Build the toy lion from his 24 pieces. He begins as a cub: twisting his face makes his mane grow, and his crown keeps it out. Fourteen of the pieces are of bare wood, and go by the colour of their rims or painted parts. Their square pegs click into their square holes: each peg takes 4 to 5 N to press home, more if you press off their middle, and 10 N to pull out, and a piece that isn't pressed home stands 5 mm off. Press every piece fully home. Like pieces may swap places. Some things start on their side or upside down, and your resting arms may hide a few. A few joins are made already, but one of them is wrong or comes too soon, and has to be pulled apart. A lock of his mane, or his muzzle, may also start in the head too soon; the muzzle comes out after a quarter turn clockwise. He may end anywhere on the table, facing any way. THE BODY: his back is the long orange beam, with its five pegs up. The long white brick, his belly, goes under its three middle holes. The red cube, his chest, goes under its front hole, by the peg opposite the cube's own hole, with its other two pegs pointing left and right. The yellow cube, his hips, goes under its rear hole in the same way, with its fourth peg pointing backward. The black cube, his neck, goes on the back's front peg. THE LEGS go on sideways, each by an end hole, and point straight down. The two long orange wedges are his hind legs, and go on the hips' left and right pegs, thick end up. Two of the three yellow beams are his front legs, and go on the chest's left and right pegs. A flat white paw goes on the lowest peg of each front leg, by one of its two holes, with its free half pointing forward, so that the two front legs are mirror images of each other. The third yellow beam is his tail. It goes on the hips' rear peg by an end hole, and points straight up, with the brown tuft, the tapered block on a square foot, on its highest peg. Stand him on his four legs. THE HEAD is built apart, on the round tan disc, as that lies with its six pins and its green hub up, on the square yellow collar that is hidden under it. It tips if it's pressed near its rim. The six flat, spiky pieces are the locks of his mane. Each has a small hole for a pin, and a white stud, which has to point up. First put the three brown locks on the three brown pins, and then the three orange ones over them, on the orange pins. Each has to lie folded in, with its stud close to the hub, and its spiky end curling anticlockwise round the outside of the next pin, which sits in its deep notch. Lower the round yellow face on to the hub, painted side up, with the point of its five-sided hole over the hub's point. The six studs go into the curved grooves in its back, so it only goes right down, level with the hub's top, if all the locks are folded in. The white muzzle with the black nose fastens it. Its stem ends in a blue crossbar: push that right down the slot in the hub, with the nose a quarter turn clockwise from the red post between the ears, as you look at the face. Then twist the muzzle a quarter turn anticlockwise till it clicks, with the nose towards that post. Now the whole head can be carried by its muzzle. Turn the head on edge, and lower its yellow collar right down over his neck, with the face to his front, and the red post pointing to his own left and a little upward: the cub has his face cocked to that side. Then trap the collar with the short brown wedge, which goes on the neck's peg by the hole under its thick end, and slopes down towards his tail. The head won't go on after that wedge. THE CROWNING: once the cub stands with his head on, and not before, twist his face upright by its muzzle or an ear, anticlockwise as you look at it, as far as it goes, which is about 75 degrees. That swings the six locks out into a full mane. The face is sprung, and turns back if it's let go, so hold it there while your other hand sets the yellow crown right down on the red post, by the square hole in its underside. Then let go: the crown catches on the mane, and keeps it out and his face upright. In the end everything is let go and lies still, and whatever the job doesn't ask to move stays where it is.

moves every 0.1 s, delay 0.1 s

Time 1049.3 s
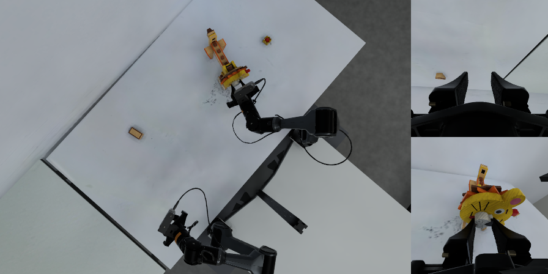C587 R528806324474551582584469546034 L456796180450579535448505415039

R501495501500501500518
R500495501500501501514
R500496501
R500496501
R500496501
R500497501
R500497501
R500496501
R500496501
R500497501
R500497501
R500496501
R500496501
R500497501
R500497501
R500496501
R500496501
R500496501
R500497501
R500497501
R500497501
R500497501
R500497501
R500497501
R500497501
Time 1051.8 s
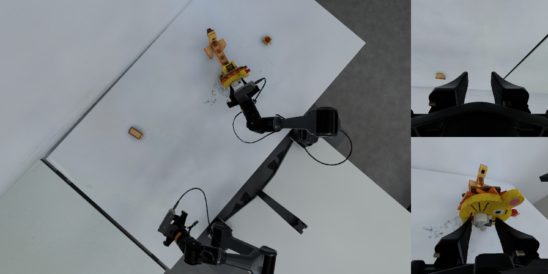C587 R528806324474551582584470546050 L456796180450580535448505415039

R500497501
R500497501
R500498501
hold
hold
R502495489 L488494507500500499519
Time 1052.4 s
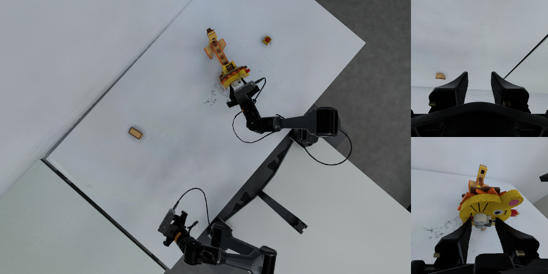C587 R528806324474551582584470545050 L456796180450580535448505415039

R503491477499500500500 L476488514500500498519
R503491475 L474486514500499498510
R501498469495499498500 L471487517499499499500
R499505465493499497500 L468490521499499498500
R497508461491499496500 L466490524
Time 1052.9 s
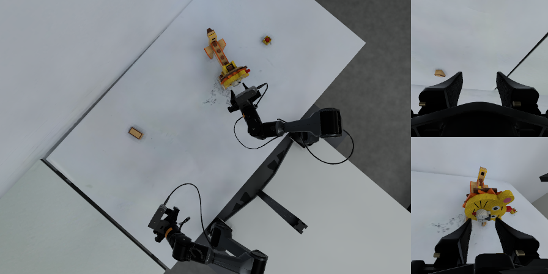C587 R529802317474552581584471545050 L448793186454582535448507415057

R498511459489498495500 L466492527499499499500
R498513457488498494500 L467494529
R498516455488497494500 L467495531499499499500
R498513467492498495500 L477496522
R501513470492498494500 L479498523
